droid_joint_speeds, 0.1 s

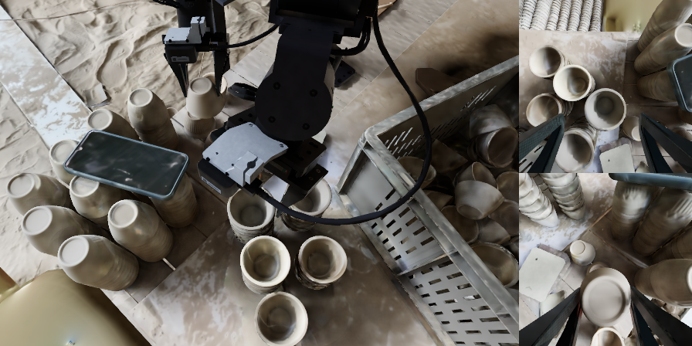R joints 53 115 96 -31 1 3, 329 217 134, 41 50 -76, 76 -65 -2, 54. L joints 34 111 110 -62 11 21, 403 445 194, 47 9 -88, 19 -98 0, 83. Camera 513 572 574, -30 -33 -89, -75 67 0

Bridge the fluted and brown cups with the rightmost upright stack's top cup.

[0.00, 0.02, -0.06, 0.07, 0.01, -0.01, 0.49, 0.00, -0.03, -0.05, 0.05, 0.00, 0.02, 0.14]
